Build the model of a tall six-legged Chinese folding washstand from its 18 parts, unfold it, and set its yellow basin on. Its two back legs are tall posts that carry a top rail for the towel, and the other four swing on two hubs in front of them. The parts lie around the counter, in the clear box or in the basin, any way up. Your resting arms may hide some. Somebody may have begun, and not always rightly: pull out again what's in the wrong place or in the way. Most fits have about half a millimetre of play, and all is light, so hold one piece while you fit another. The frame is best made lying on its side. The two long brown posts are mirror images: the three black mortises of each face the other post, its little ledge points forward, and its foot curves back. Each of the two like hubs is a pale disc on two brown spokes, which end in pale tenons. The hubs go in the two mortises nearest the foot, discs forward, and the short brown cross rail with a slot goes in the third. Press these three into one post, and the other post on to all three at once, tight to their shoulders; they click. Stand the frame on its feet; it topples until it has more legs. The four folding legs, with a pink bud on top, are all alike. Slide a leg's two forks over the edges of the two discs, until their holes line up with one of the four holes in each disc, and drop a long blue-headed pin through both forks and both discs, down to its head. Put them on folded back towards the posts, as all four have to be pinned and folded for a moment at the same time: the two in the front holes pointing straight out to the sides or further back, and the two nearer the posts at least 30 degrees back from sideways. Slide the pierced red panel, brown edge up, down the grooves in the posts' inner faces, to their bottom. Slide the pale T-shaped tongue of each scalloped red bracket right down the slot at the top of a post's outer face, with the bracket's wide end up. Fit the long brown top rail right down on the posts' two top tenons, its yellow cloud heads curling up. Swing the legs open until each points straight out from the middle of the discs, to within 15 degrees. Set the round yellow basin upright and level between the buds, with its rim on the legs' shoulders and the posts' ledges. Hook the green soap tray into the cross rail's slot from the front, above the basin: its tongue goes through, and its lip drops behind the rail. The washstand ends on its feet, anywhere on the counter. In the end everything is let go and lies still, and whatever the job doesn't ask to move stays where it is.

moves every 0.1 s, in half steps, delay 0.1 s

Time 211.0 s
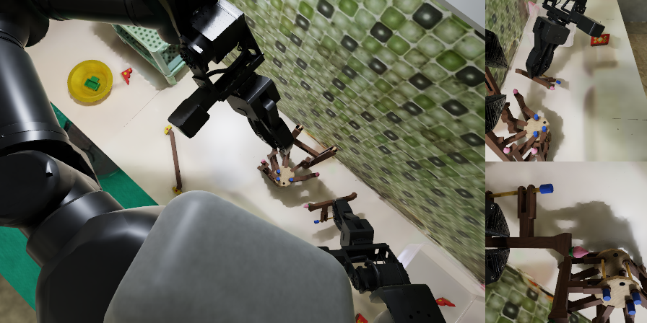C581 R566687247499582558501442582012e590586142 L521630274544576453447565555029e413586323

R472488498519556537490 L521482472546558468500e567474519
R473488499520556538490 L518486472546558471494
R476488500523554539490 L519486470545560472494
R477496501524552537490 L521482469546560474500
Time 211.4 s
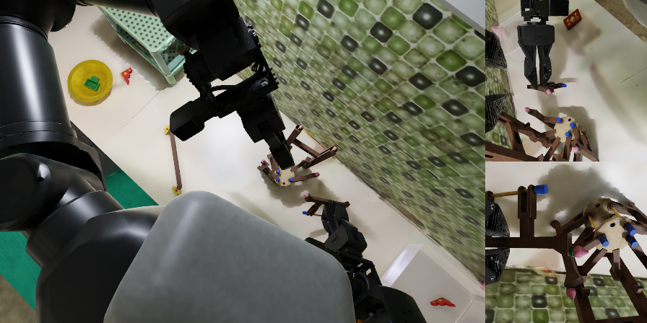C581 R561685247505573568549439562012e589590140 L525628268543581461492547588026e426583326

R482504500524550534490 L521482469546560474500
R480514499526548530490 L518496469541558478500
R480522496526546530490 L516510473537552481500
R476532494527544532490 L513544478528540486500
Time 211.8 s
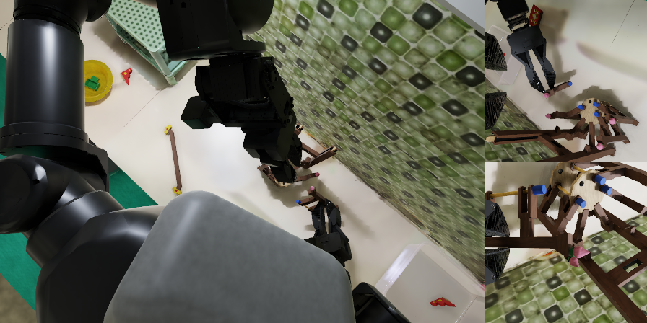C581 R558684248516560579580445525012e588595141 L528627262543585469536516592023e441580327

R479534494529542530490 L506574479519530491500e530534498
R477536491532538531490 L497610481509518498500e506558498
R477536491534536534490 L495632488506510500500
R475536492534532534490 L488642486501508504500
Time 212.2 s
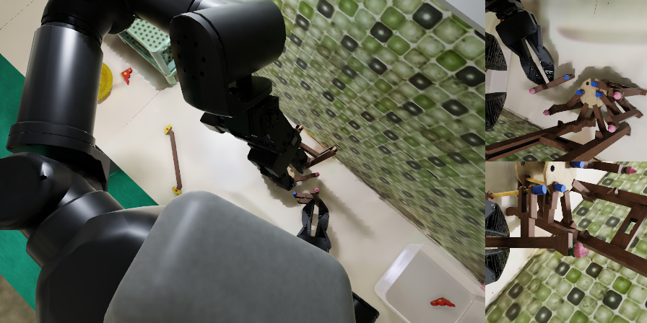C581 R554688249529544585593465487012e588607148 L531643261544586473552500585023e447588326

R475536495536530532490 L488640484500508503500
R476530500531522526490 L493622482500506503500e487558488
R476528502527516522490 L493606480498504504500e494538490
R484516509517510514490e463550503 L496574490
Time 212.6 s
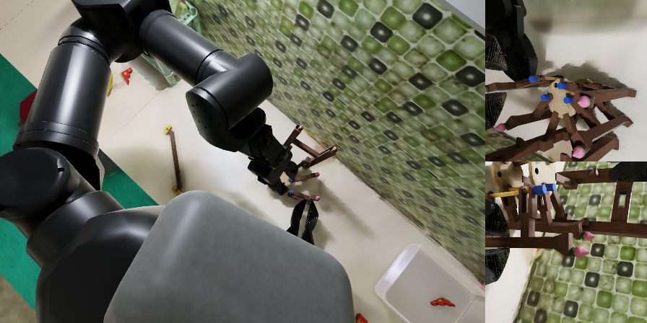C581 R550693249537529588593492463012e581624155 L532668259543586473556498583023e446603324

R485512510508504506490e471532494 L497550487
R495502507 L502524493
L499512496
L499504498
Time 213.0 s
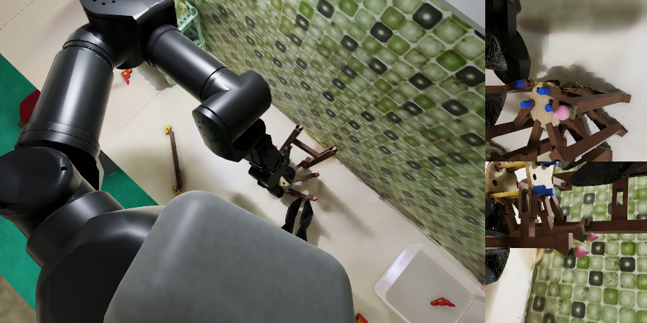C581 R547695250539525588592498460012e577630155 L532676257542586472557499582023e446606323

L499504498
L499504498
L499504498
L499504498
L499504498
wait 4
L503508500
L506514500500500497500
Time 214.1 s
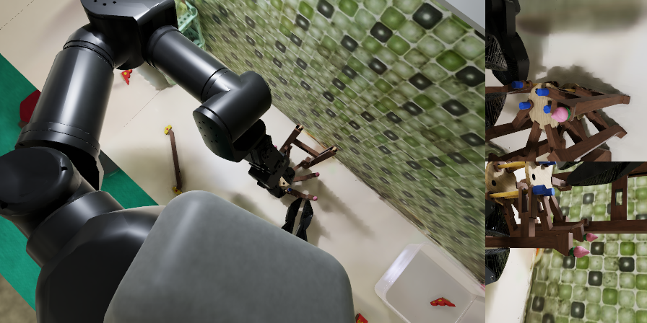C581 R547695251539525589592498460012e577630155 L532676257542587472557499582023e446607323

L509522498
L510526496499498498500
L510526496
L508524493
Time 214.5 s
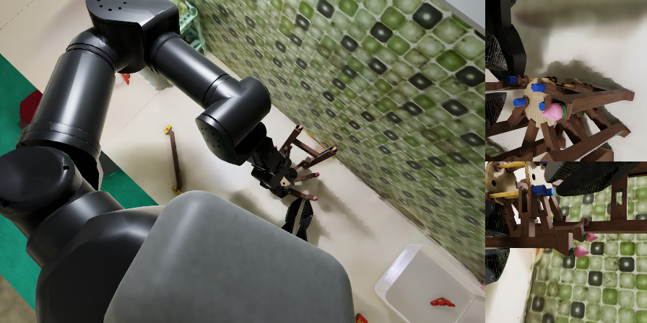C581 R547695251539525589592498460012e577630155 L534680257544586473556498583023e446609322

L505518493
L505512493
L503506497
hold
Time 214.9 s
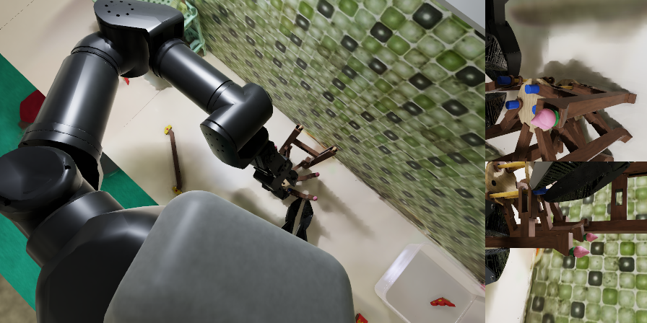C581 R547695251539525589592498460012e577630155 L535683256544586472556498583023e447611321

L500502500499500498477
L500500500499500498477
L496502501500500500485
L497500503503500500492
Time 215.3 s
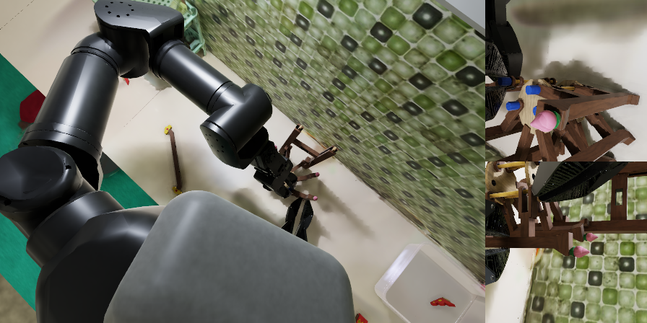C581 R547695251539525589592498460012e577630155 L536684256544585471556499583009e447611321

L497500503503500500492
L498500504501500502492
hold
hold
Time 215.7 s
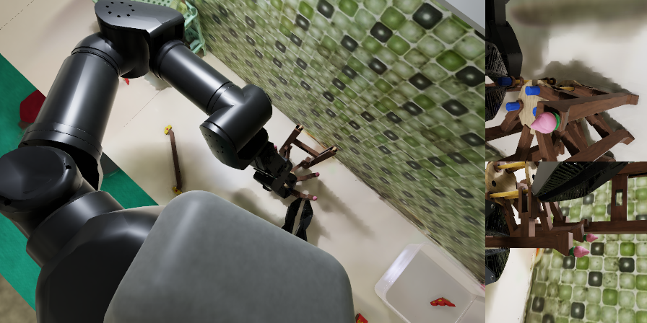C581 R547695251539525589592498460012e577630155 L535684255544585472556498583009e447611321

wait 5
L498494501
L498486501
L500472500
R505504496 L503460500
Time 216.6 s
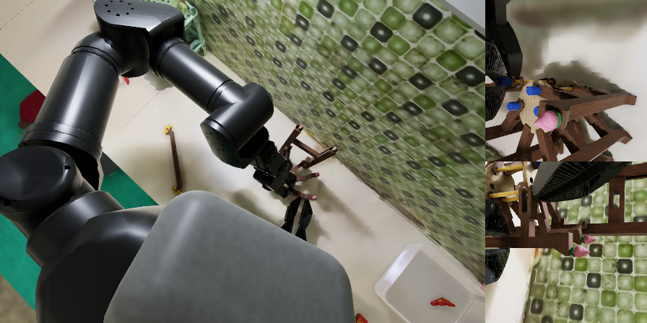C581 R547694251538525589592499461012e577630155 L535682256543586472556499583009e448610321

R505504496 L503456500
R506504498 L503456500
R506504498 L503456500
R505504496 L503456500
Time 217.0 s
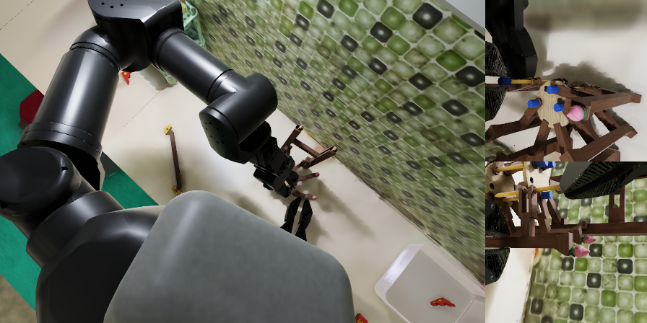C581 R547694251539525589592499460012e577630155 L535674256543586472556499583009e449607322

R503502497 L502456499
L502454499e504466510
R503504497 L503454497e504464510
R506514492 L506450495
